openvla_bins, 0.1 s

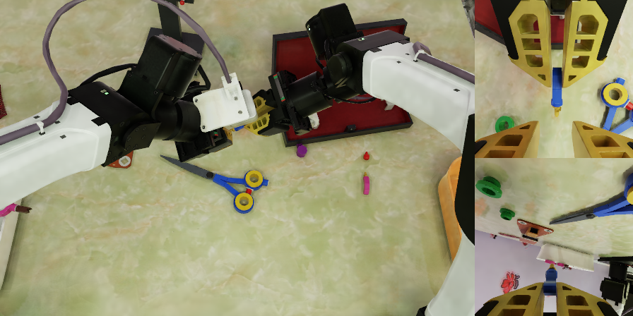R 21 -60 685, -82 33 46, 28 94 -19, 7. L -24 -50 665, 54 1 84, 27 94 -19, 23. Camera 707, 4 -42 -91

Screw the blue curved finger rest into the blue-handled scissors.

132 126 128 131 130 128 0 128 129 129 127 128 130 64
